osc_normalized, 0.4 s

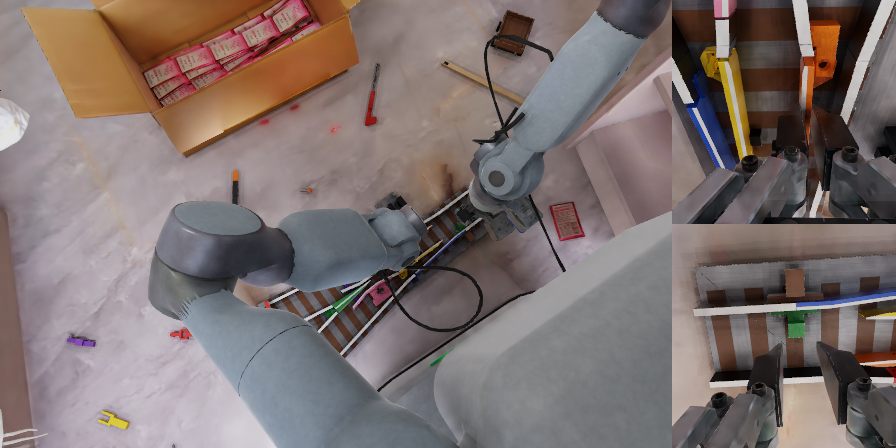R 228 -183 73, 1 0 -100, -6 100 0, 24. L 253 -38 29, 1 -24 -97, 100 6 0, 6. Camera 151 199 1089, 21 -14 -97, -55 -84 0

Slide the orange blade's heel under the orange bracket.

[0.000, 0.000, 0.000, 0.000, 0.000, 0.000, 0.52, -0.005, 0.012, 0.001, 0.001, -0.001, -0.012, 1.00]
